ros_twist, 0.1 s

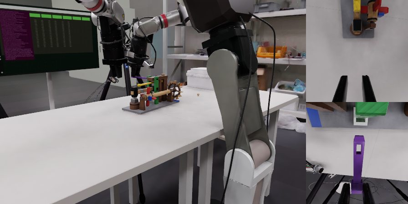R 452 1 152, 21 3 -98, -14 99 0, 19. L 292 227 183, 2 -13 -99, -99 -12 0, 22. Camera -592 821 316, 72 -66 -24, -68 -74 0

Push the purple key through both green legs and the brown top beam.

right_twist: {linear: {x: -0.038, y: -0.021, z: 0.004}, angular: {x: -0.03, y: 0.00, z: -0.01}}
right_gripper: {position: 0.007}
left_twist: {linear: {x: 0.000, y: 0.000, z: 0.000}, angular: {x: 0.00, y: 0.00, z: 0.00}}
left_gripper: {position: 0.022}
